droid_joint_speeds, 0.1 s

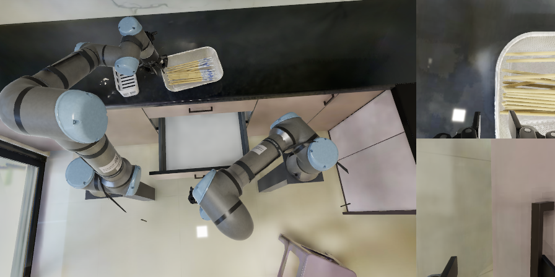R joints 35 -167 -110 -15 61 41, 4 0 -381, 59 0 -81, 81 -1 59, 87. L joints -102 -102 -113 -51 82 -23, 480 176 101, 3 -15 -99, 19 -97 15, 35. Camera -187 -16 1095, 30 -1 -95, -8 -100 -1

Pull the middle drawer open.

[0.00, 0.00, 0.00, 0.00, 0.00, 0.00, 0.00, 0.00, 0.00, 0.00, 0.00, 0.00, 0.00, 0.60]
